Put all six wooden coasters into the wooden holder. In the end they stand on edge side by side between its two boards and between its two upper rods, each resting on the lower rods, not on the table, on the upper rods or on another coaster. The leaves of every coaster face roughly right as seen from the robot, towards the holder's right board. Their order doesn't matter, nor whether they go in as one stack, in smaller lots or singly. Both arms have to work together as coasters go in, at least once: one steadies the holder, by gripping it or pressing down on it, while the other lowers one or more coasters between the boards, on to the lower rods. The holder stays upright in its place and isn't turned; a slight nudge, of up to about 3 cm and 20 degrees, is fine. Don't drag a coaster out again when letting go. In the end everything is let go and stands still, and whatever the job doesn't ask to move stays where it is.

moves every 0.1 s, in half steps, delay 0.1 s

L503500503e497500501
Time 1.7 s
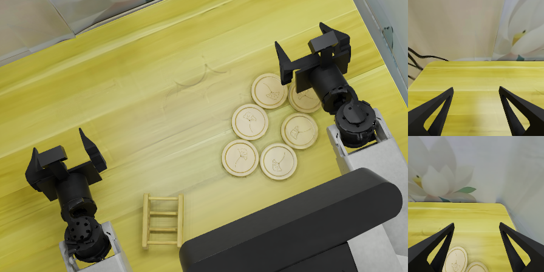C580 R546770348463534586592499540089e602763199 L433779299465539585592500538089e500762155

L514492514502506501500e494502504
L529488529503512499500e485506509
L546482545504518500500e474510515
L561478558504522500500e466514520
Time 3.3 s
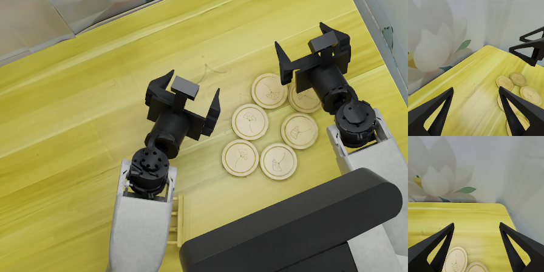C580 R546770348463534586592499540089e602763199 L500772325538545581590503456089e464769176

L575534466487540516500e420488542
L558540459486536518500e421484539
L545546454485534520500e424480538
L534550449483532519500e427478535
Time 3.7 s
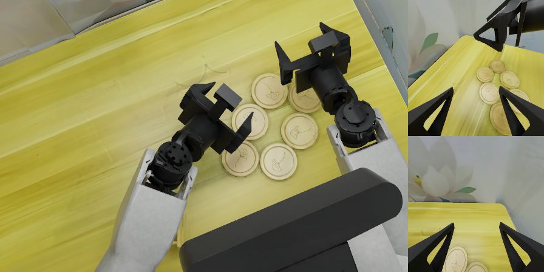C580 R546770348463534586592499540089e602763199 L518781315554559560571506430089e448766184

L519550449484528517500e430476532
L505550450486526518500e435474527
L497548449486524518500e440474525
L491544453487520516500e448476522
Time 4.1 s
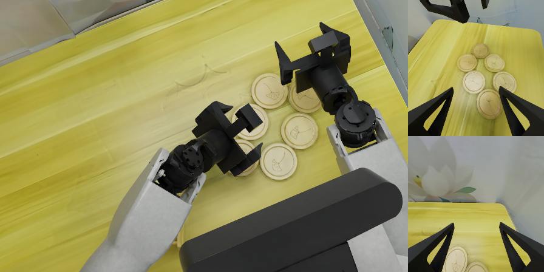C580 R546770348463534586592499540089e602763199 L522792304556572541556504417089e436762189

L488538460488516514500e454478518
L484534465488512512500e462480514
L486528470492510510500e469482511
L488520478495508507500e475486507
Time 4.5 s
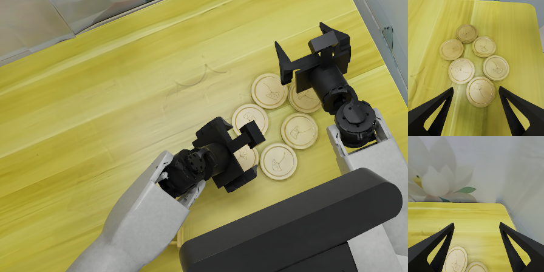C580 R546770348463534586592499540089e602763199 L521798297553579531549501413089e429758192

L493512486496504505500e485492505
L497502497e495496502
L500498500
L503498497
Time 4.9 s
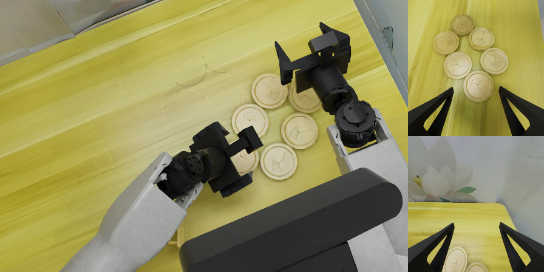C580 R546770348463534586592499540089e602763199 L519801295551581528547501412089e427757192

L505498498
L505498498
hold
L507508499503494493500
L509518499507486488500
L514532493509478484500
L525540482505478483500
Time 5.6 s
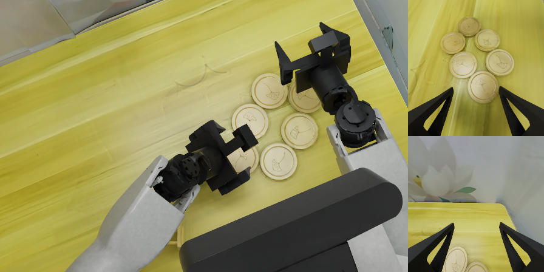C580 R546770348463534586592499540089e602763199 L518802297552578536553503415089e429758188

L525536482502484486500
L518532488502492490500
L505524498502496496500
L494522500
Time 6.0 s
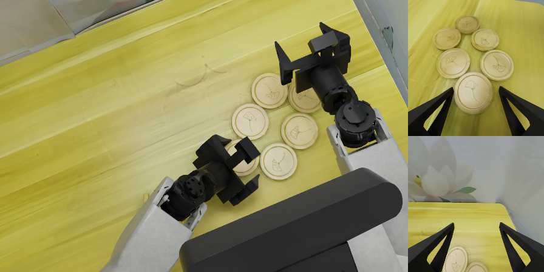C580 R546770348463534586592499540089e602763199 L521809294555573542560501420089e436760179

L496514498
L500510500
L500508500
L500508500
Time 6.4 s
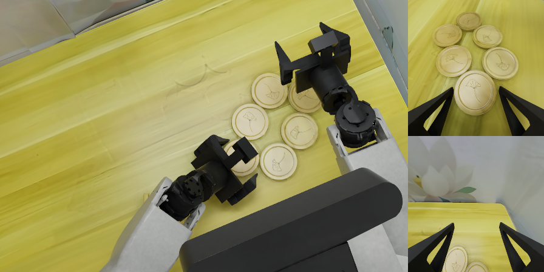C580 R546770348463534586592499540089e602763199 L521810294555572542560501420089e436760178

L498508499
L498508499
L498506499
L498508499
L500506500
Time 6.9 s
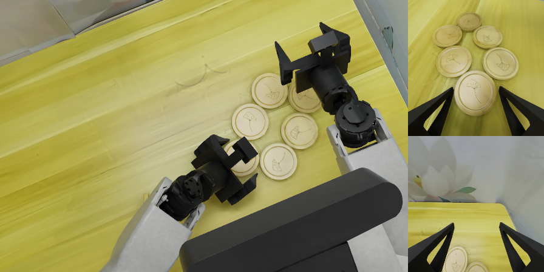C580 R546770348463534586592499540089e602763199 L521810294555572543560501420089e436760178

L500506500
R507482503 L498504499500498500481
R515464506 L497504501500498500481
R524440510 L503484497498500499490
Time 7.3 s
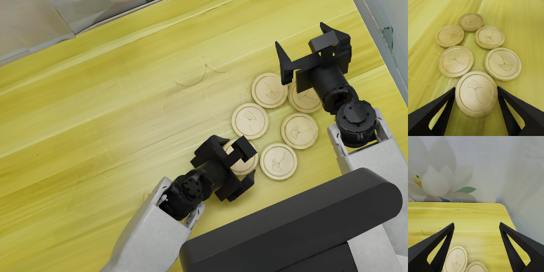C580 R547769348464535586592499539089e602763199 L521810295554572544561502421080e436760178

R527428513 L507464499498502499493
R528420516 L518456499498506499493
R528418516 L528452505503510499492
R523436512 L543464507504516500490
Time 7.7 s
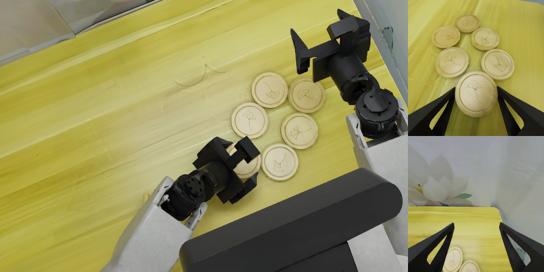C580 R552757350464535586592499539089e604764203 L523808293555573540559499420079e436760179

R516450509 L555476508505522498490
R505474504 L553482507505520498490
R501490503 L537486511504514500490
Re513498505 L519488512504508500490
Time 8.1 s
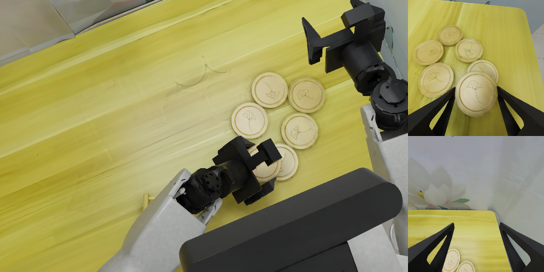C580 R555749352464534587592498539089e605765206 L533805291560573532548498413079e436761186

Re515498506 L510492513
L504492510
L505492504
L505490504
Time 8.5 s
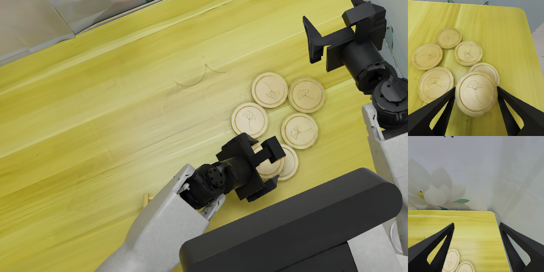C580 R555748352463534587592498540089e607765207 L534806293560573531547499412079e436762189

L502488505
L502488505
L502490505
L500494504
L501494503
L501494503
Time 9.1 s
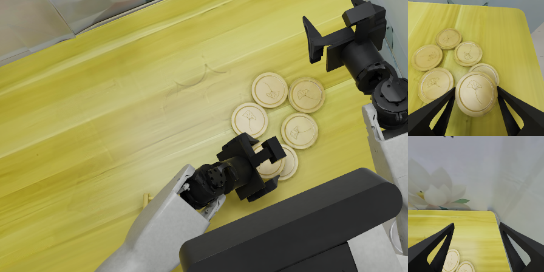C580 R555748352463534587592498540089e607765207 L534805293561573531546499411079e436762189

L501496503
hold
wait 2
L516506498
L532512496
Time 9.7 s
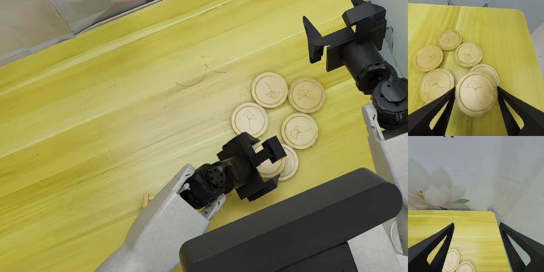C580 R555748352464534587592498539089e607765207 L534805293561573532546500411079e437762189

L542514493
L539516495
L521516496
L510514496
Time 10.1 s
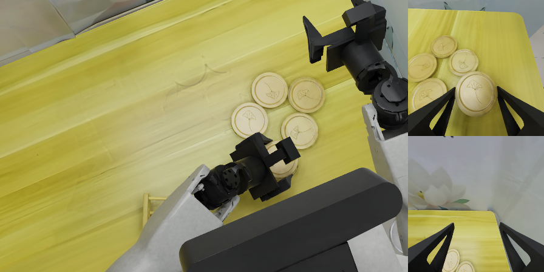C580 R555748352464534587592498539089e607765207 L541806293562572532546501411079e441764190

L502510496
L499508497
L501506498
L499506497
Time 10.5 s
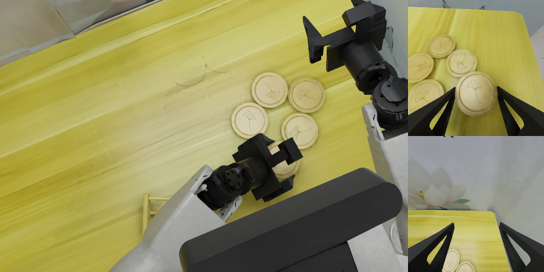C580 R555748352464534587592498539089e607765207 L542807293561572532546501411079e442764190

L501504498
hold
hold
hold
L499504502500500500514
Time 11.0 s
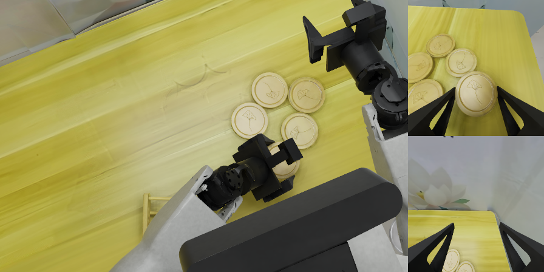C580 R555748352464534587592498539089e607765207 L542807293561572532546500411079e442764190

L501506503500500500513
L497516501503498493510
L494520500508498486500
L494526493507498483500
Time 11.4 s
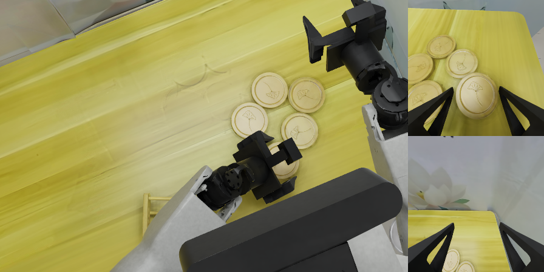C580 R555748352464534587592498539089e607765207 L543808294565568535547501412089e442764188

L495522491507500483500
L493514495504500491500
L493510497
L494506498
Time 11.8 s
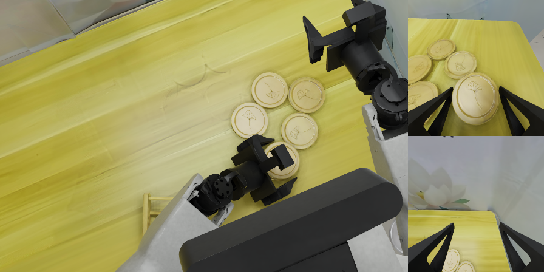C580 R555748352464534587592498539089e607765207 L543810293570560538546501411089e443764185

L494508498
L494506498
L494506498
L494506500
L494506498
L494506498
L496506498
L496504498497500501481
L496504498497500501481
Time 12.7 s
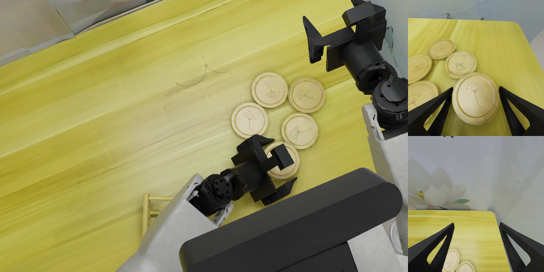C580 R555748352464534587592498539089e607765207 L543810294570560538547501412085e442764185

L503484499497502501490
L507464499500502500492
L515454511501496498492
L524448525505492498492
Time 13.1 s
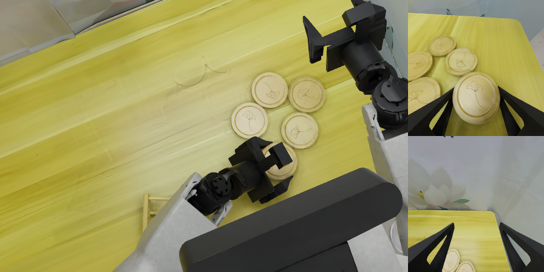C580 R555748352464534587592498539089e607765207 L541810292568564536548499412079e443764185

L533456535506490496490
L540462538508490492490
L532476528505492493490
L524484516502496494490
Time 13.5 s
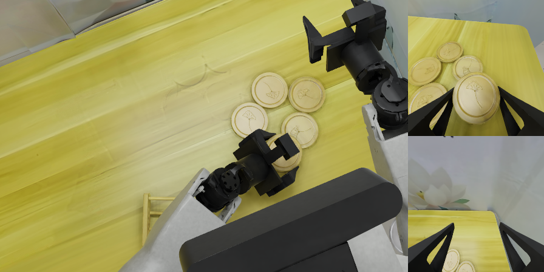C580 R555748352464534587592498539089e607765207 L544806298565564542554500416079e446766186

L518484510504500495490
L513480510504500495490
L515476511504500495490
L515476511504500495490
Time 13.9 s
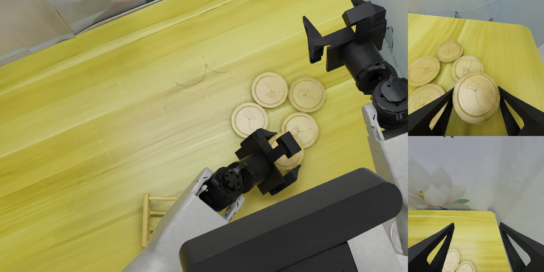C580 R555748352464534587592498539089e607765207 L545807298564564541554500416079e448766186

L515476511507500494490
L510482508504500495490
L506488502
L504492502
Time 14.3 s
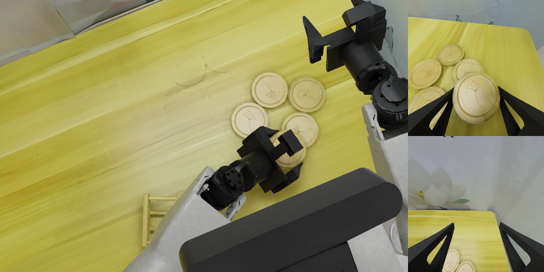C580 R555748352464534587592498539089e607765207 L545806299565563543555500416079e448767186

L504496500
hold
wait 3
L514502514
L524504530
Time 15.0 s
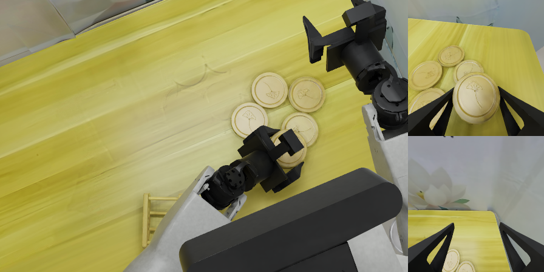C580 R555748352464534587592498539089e607765207 L546805299565562543555500416079e449767187

L532506548
L533508557
L526508548
L521506533502502501490
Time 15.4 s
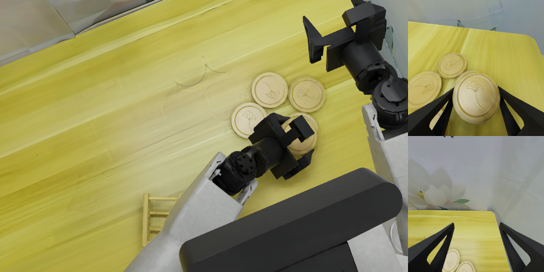C580 R555748352464534587592498539089e607765207 L552806307566562543555500416079e455769193

L513508516
L505510509
L499508508
L496504505
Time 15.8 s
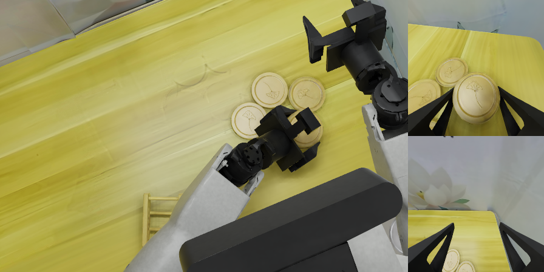C580 R555748352464534587592498539089e607765207 L555807310567561542554500416079e457770197

L497502503
L497502503
L497502503
L497502503
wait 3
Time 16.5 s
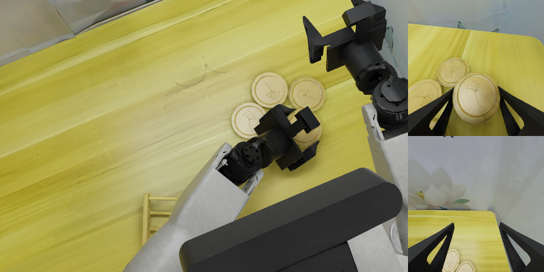C580 R555748352464534587592498539089e607765207 L555807310566562543554500416079e457770197

hold
L496506500499500502514
L494508500499500502512
L493516497494500508510
L495524491490500513500
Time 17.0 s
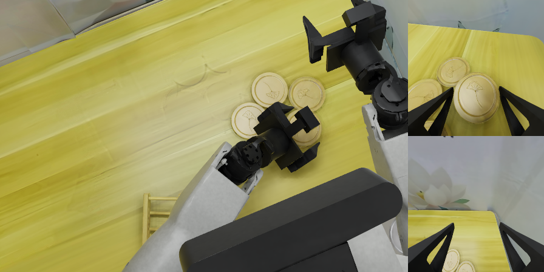C580 R555748352464534587592498539089e607765207 L554808310566562542554500416089e457770198

L498522495489500517500
L500514500490500518500
L501508503493500512500
L500506500
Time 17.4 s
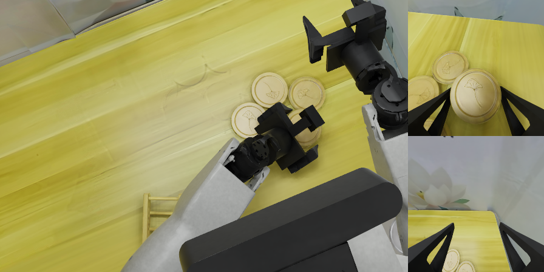C580 R555748352464534587592498539089e607765207 L554810310559571538553501415089e457770201

L496506498
L497506497
L497506497
L497506497
L499504497
L499504497
L499504497
L499504497
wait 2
L500502500500500500481
L500502500500500500481
